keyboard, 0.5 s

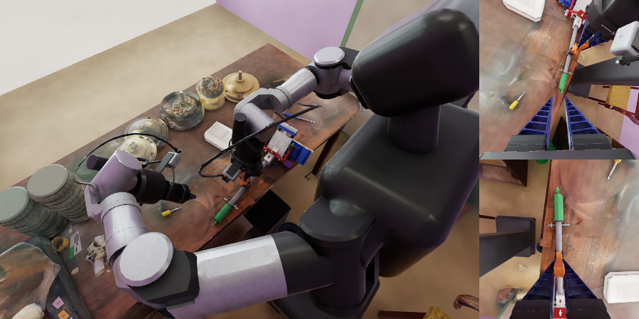R 16 799 421, -12 97 -19, -79 2 62, 16. L -152 727 322, 47 83 29, 86 -36 -37, 26. Camera 910, 0 85 53, 100 0 0

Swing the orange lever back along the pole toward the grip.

R> a20 f27 s27 x3
